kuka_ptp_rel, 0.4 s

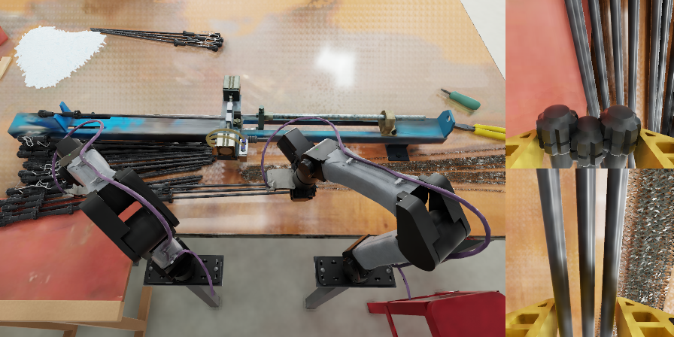R joints 37 80 50 -48 3 -57, 216 -79 70, 20 8 -98, 98 5 20, 34. L joints 48 82 54 -52 4 -46, 189 422 77, 17 8 -98, 98 6 18, 54. Camera -173 40 854, 50 1 -87, 1 -100 0

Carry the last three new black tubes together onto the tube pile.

R: PTP_REL {A1 8.08, A2 5.81, A3 4.20, A4 3.14, A5 4.11, A6 6.79}
R: GRIP(33.2)
L: PTP_REL {A1 7.31, A2 6.58, A3 5.36, A4 2.02, A5 4.41, A6 6.22}
L: GRIP(14.3)
